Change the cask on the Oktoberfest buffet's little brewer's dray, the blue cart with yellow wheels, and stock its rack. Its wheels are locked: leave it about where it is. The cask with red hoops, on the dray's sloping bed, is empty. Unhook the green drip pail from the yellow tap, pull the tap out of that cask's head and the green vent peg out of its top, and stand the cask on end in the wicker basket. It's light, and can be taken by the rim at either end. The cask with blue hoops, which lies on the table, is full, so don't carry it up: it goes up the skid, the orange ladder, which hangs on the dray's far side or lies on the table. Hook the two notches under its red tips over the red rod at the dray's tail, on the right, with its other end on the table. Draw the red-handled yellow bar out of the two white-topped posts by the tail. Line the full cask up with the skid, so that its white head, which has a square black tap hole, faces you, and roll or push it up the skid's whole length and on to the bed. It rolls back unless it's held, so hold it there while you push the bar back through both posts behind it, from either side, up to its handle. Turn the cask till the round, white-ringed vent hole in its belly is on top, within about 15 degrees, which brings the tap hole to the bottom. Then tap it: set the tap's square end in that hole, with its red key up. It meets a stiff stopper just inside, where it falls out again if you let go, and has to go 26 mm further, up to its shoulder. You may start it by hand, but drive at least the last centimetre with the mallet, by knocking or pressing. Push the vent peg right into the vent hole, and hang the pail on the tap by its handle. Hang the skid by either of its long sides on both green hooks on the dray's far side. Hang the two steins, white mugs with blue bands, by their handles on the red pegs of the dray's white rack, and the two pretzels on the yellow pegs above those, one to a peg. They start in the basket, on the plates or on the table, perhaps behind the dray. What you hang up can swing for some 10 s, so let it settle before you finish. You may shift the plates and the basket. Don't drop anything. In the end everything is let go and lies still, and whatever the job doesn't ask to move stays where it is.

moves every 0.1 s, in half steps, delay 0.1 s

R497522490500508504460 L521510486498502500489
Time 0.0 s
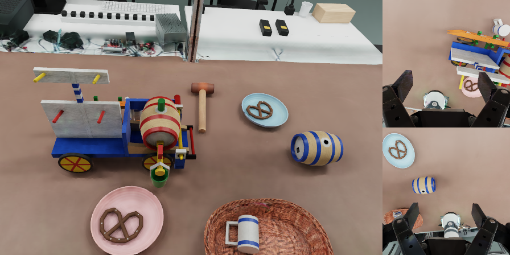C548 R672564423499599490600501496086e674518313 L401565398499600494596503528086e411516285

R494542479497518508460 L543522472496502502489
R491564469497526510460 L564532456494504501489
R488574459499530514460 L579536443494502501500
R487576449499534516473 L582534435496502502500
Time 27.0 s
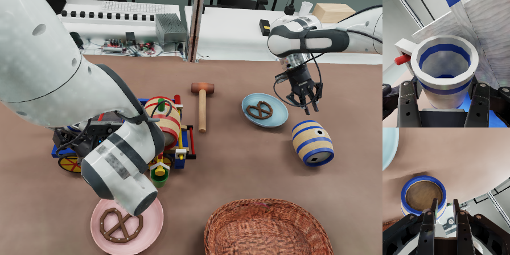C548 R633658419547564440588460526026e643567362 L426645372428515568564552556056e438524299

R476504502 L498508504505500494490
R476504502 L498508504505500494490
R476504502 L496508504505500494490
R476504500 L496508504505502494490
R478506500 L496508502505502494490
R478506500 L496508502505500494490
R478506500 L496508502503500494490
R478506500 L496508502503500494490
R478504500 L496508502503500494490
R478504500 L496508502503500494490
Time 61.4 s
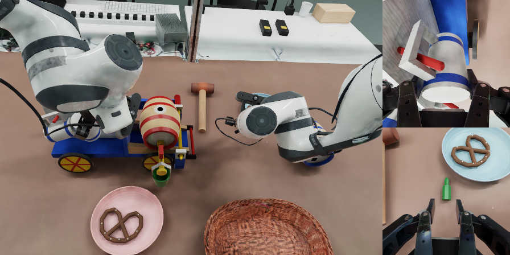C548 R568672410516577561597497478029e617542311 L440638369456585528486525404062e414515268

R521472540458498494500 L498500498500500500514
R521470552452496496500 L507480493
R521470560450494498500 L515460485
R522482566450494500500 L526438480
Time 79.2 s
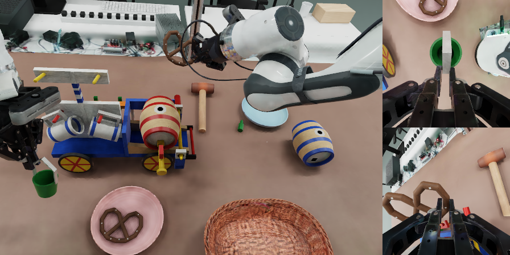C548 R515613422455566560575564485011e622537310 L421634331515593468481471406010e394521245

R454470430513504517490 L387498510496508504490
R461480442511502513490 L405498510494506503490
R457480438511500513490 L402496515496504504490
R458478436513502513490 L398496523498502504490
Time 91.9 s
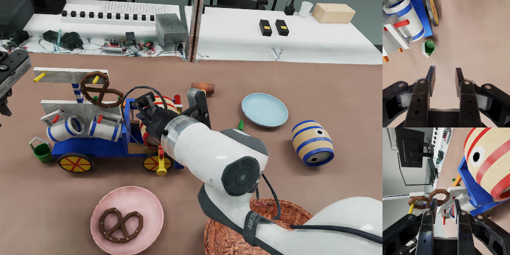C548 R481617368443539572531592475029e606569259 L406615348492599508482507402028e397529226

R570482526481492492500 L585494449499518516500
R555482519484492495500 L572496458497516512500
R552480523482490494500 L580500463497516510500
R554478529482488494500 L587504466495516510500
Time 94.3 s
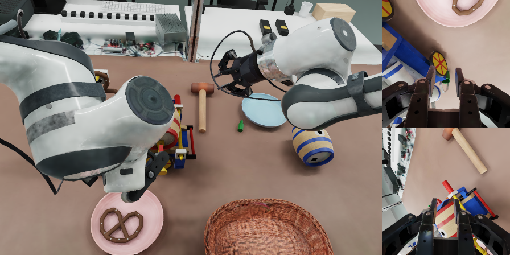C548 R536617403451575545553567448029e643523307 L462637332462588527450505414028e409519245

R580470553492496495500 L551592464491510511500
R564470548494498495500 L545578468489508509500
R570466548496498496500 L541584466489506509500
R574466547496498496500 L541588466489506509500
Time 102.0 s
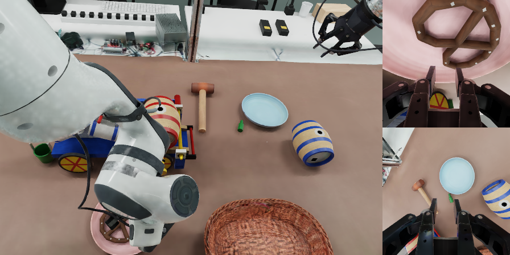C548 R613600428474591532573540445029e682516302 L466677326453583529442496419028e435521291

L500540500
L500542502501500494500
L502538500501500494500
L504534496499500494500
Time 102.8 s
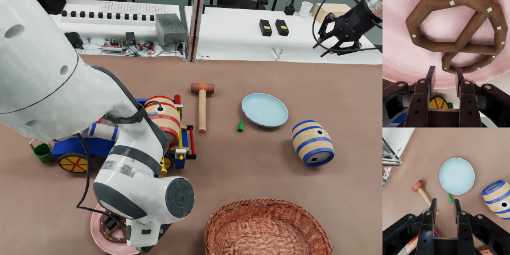C548 R613600428474591532573540445029e681516302 L465680327453583529441496419028e436522295

L506524497
L506524497
L506524497
L506524497
L505522494
L502516496
L502510498
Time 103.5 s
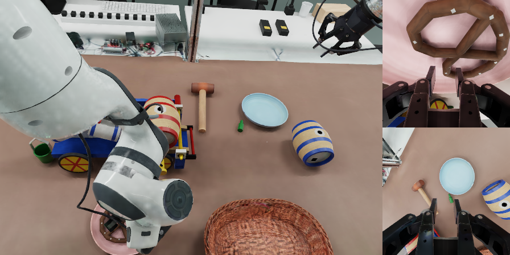C548 R613600428474591532573540445029e681516302 L466682326455584529441496419028e437523296

L504504502
L503500506
L505498507
L505498507
L505498507
L505498507
L505498507
L503498506
L504500504
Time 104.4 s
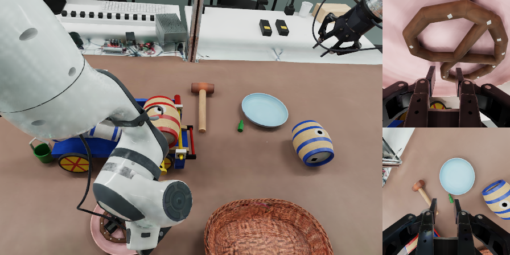C548 R613600428474591533573540445029e681516302 L466683326455584529441497419028e437523297

hold
hold
L500500502500498500472
L500500502500498500472
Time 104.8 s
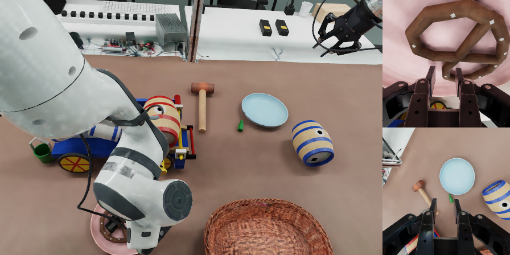C548 R613600428474591533573540445029e681516302 L466683326455584529442497419020e437523297

L500500500500500500473
L500500500500500500488
L500500500500500500488
L500500500500500500488
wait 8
L502476498
L502450498
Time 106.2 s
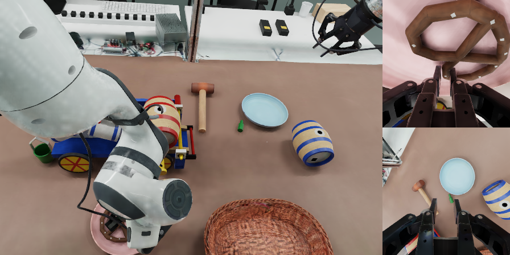C548 R613600428474591533573540445029e681516302 L466683327455585529442497419012e436523296

L500418504506494499490
L495388512510490495490
L486382523521482492490
L475390528529474489490
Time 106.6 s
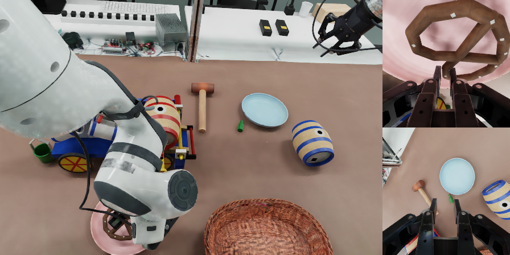C548 R613600428474591533573540445029e681516302 L469674327457586528447501415012e433520288

L469404527533468489490
L468418523533464487490
L472426520533460485490
L474430518534460483490
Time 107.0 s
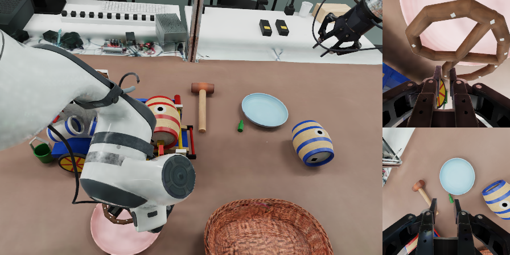C548 R613600428474591533573540445029e681516302 L467661333458584536465521409012e426516272

L476430518534458483490
L476428520534458483490
L476426520532458483490
L474426520532458481490
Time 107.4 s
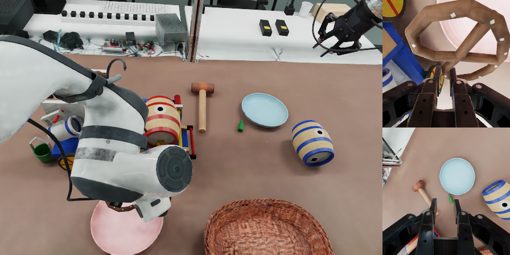C548 R613600428474591533573540445029e681516302 L466653338458581540486538409012e422516263

L468424517532458481490
L462424517532458481490
L455420514530458479490
L449418513528458476490
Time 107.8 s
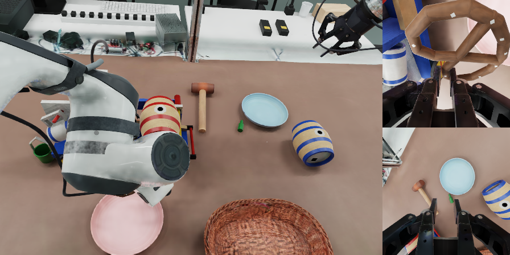C548 R613600428474591533573540445029e681516302 L463645342457579543506550414012e418516255

L438416515528458474490
L430414514526456474490
L423414511527456472490
L417414509525458470490
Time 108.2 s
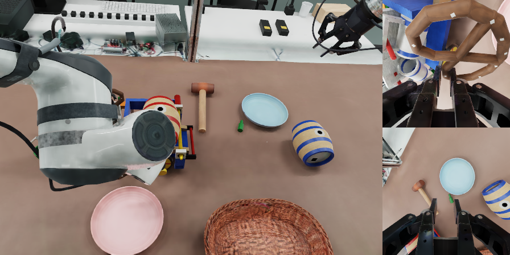C548 R613600428474591533573540445029e681516302 L455634346457578545530559425012e412520243

L411412508523458468490
L405412506523458466490e418572380
L401412503521458466490e422580383
L404414499521460464490
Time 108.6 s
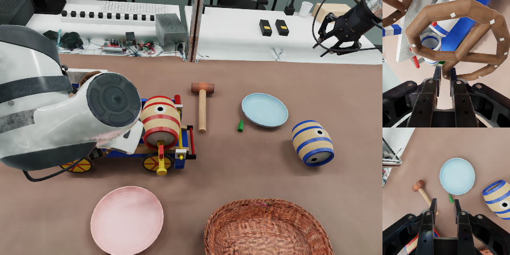C548 R613600428474591533573540445029e681516302 L442622350457579545552562441012e405526229

L406418498519462464490
L406418498519462462490
L414436496517468467490
L428454496512476473490
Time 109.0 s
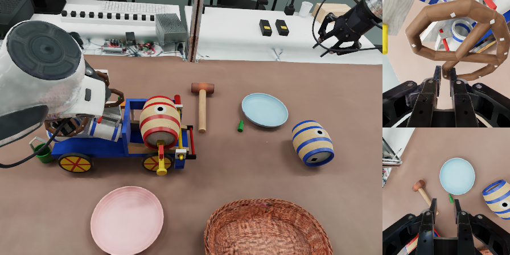C548 R613600428474591533573540445029e681516302 L427610353460580545571558461012e400535218

L445472491508484479490
L459482492504490482490
L473488492501496486490e478532474
L479494492501500490490e476526482
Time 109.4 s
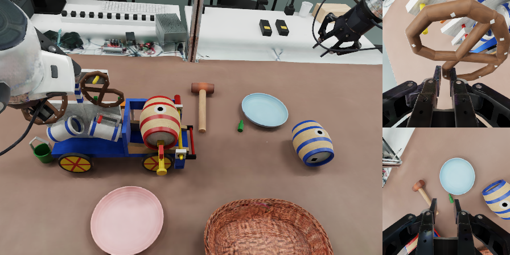C548 R613600428474591533573540445029e681516302 L418606353462581545579554471012e400540212

L482498494501504492490
L482500494501504494490
L484500495500506496490
L484498497502506496490
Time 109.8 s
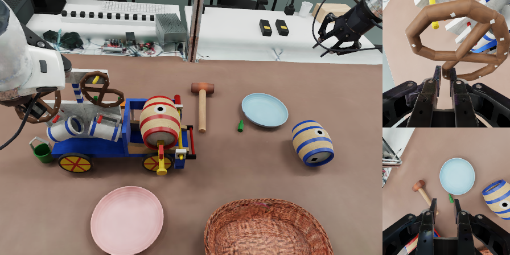C548 R613600428474591533573540445029e681516302 L415607354462582544581552472012e399540212

L484498499502506496490
L486496499502508496490
L490496497502508496490
L496494496502508496490e477522484
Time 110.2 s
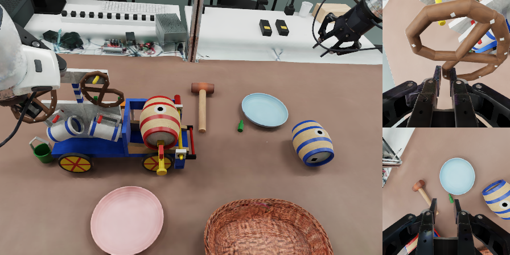C548 R613600428474591533573540445029e681516302 L413607354462582543581552473012e400540211

L498494496502508496490e477522486
L503494494502508496490
L507496495500508496490
L509496495500508496490
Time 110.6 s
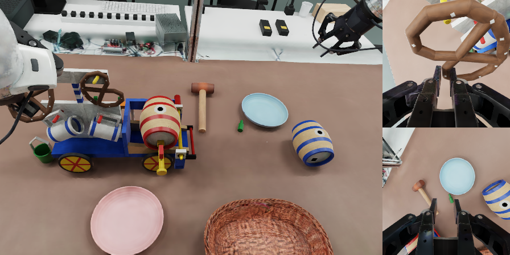C548 R613600428474591533573540445029e681516302 L412607354462582544581552473012e399541211

L509496495500508496490
L509496495500508496490
L509496495500508496490
L509496495500508496490
L509496493500508496490
L509496493502508496490
L507498495
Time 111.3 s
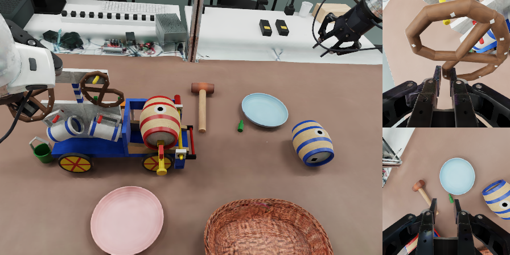C548 R613600428474591533573540445029e681516302 L413606354464582545581551471012e398542211

L503500494
L502502496
hold
hold
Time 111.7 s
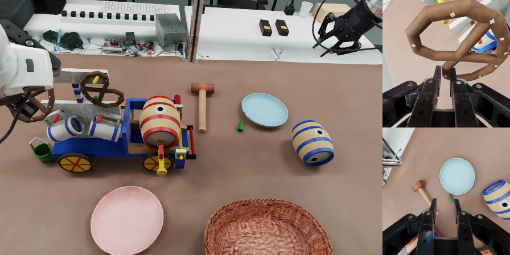C548 R613600428474591533573540445029e681516302 L413606354465582545581551471012e397543210

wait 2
L501508510498500500490
L498514522
L495518534
L492522543
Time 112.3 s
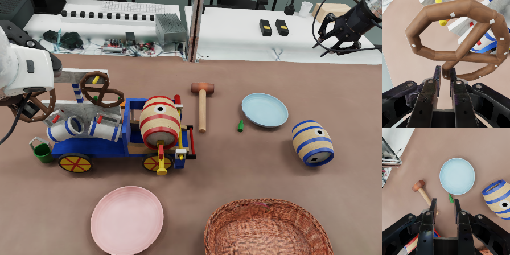C548 R613600428474591533573540445029e681516302 L413607355466582547581551470012e397542211

L489524551496496504490
L489524551494494503490
L490520543494492503490
L492516541496492502490e522440566
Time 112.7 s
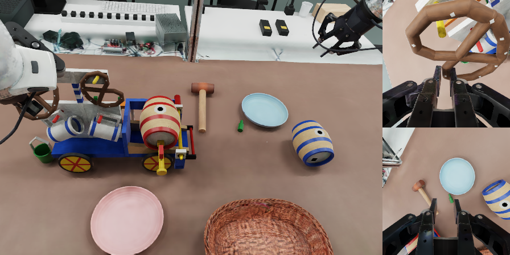C548 R613600428474591533573540445029e681516302 L413610360466582547580551468012e400537215

L495512538498492502490e515448562
L495512536498492500490
L497512532498492498490
L498514524498492498490
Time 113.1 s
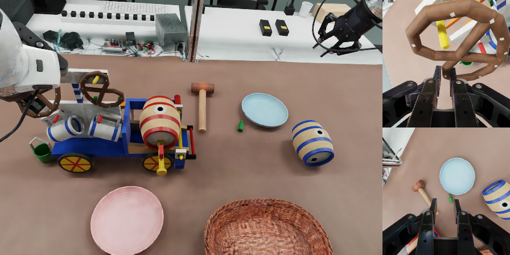C548 R613600428474591533573540445029e681516302 L412611363466581547580552468012e401533219

L499518516498492500490
L497518512498492500490
L497514512498492500490
L497512510498492500490
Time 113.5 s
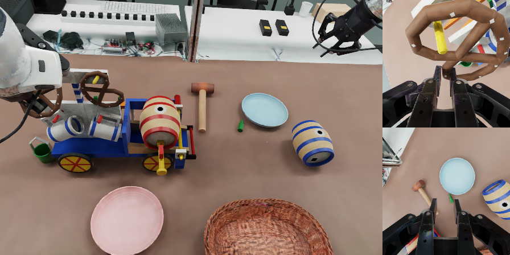C548 R613600428474591533573540445029e681516302 L412613363466582546580551468012e401532221

L497510510498492500490
L497510510498492500490
L497510510498492500490
L497510510498492500490
L497510510498492500490
L497508512
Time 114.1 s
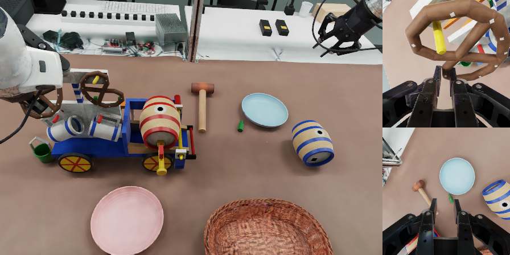C548 R613600428474591532573540445029e681516302 L412614363466582546581551469012e402531222

L497502512
L497498510
L497494508
L497494506
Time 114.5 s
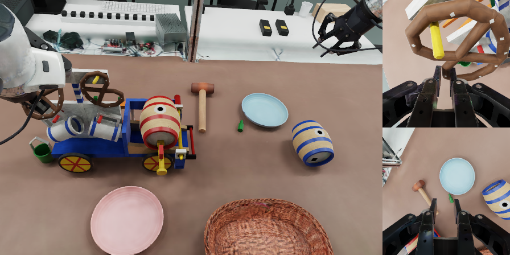C548 R613600428474591532573540445029e681516302 L412615364465583544581550470012e402529224

L498494504
L496494504
L496494504
L498494504
L498494504
L498494504
L498494504
L498494504
L498494504
L498496502
hold
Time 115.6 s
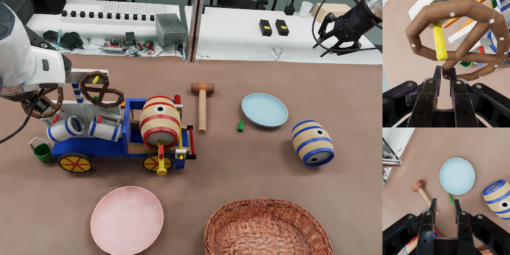C548 R613600428474591532573540445029e681516302 L412614364465582544581551471012e403529224

hold
hold
hold
L500500500500500500517
L500500500500500500517
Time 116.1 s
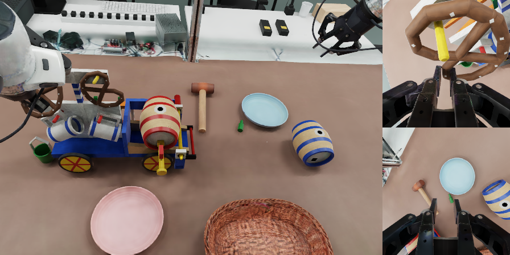C548 R613600428474591533573540445029e681516302 L412614364464582544581551471012e403529224

L500500500500500500517
L500500500500500500509
hold
hold
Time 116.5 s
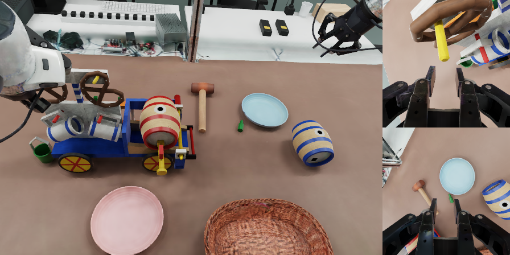C548 R613600428474591533573540445029e681516302 L412614365464582544581551471029e403529224

hold
hold
hold
hold
